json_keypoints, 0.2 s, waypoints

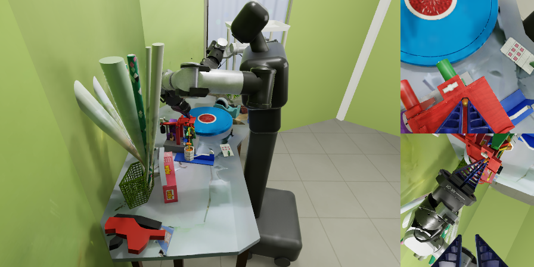R 307 -146 363, 26 86 -44, -87 1 -49, 17. L 351 13 211, -37 -45 -82, -87 48 13, 7. Camera 58 1124 886, 17 -81 -57, -98 -20 0
{"right": {"points": [275.1, -248.8, 415.5, 322.9, -146.1, 371.8, 290.7, -145.5, 353.6]}, "left": {"points": [395.5, 66.2, 308.7, 339.6, 19.1, 212.6, 363.2, 6.2, 209.0]}}

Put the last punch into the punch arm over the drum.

{"right": {"points": [276.4, -249.4, 415.3, 329.7, -146.3, 375.5, 286.0, -145.8, 350.3]}, "left": {"points": [395.8, 66.1, 309.7, 332.2, 23.9, 214.4, 370.9, 2.8, 208.3]}}
